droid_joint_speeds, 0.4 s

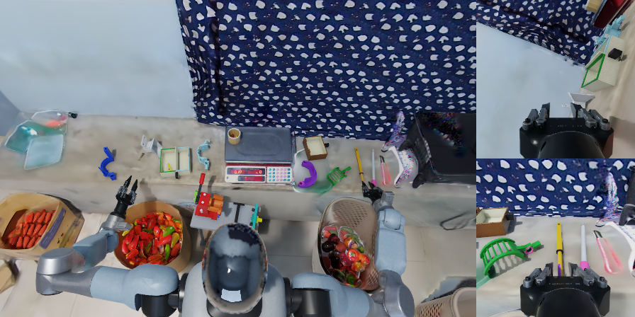R joints -56 33 28 66 49 -17 -18, 585 -631 42, 85 -2 -53, -1 -100 1, 30. L joints 18 -11 67 -77 -3 -27 -61, 513 512 126, 98 -18 7, 0 -37 -93, 41. Camera -88 -12 1334, 52 2 -85, 4 -100 0

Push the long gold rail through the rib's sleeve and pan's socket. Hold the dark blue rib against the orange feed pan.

[-0.01, 0.04, 0.06, 0.01, -0.07, -0.03, -0.03, 0.71, -0.02, 0.11, -0.04, -0.27, -0.78, -0.02, 0.41, 0.60]
